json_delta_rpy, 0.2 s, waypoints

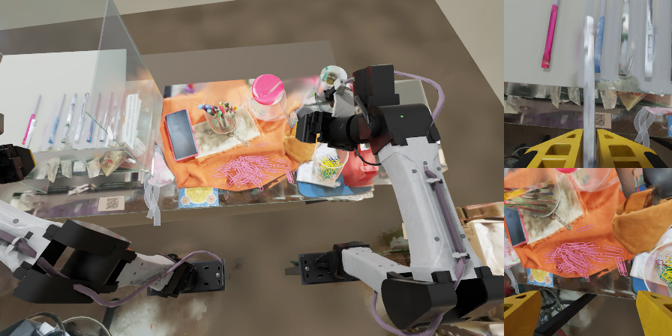R 290 -140 253, 42 38 -83, -1 -91 -42, 70. L 245 483 311, 58 5 -81, 9 -100 0, 8. Camera -9 23 798, 38 -2 -93, -7 -100 -1

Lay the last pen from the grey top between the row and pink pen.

{"right": {"position": {"x": 6.5, "y": -10.1, "z": 4.1}, "rotation": {"roll": -2.5, "pitch": 0.0, "yaw": 0.5}}, "left": {"position": {"x": 27.4, "y": 12.6, "z": 7.9}, "rotation": {"roll": 0.9, "pitch": -4.0, "yaw": -3.9}, "grip": 0.00}}
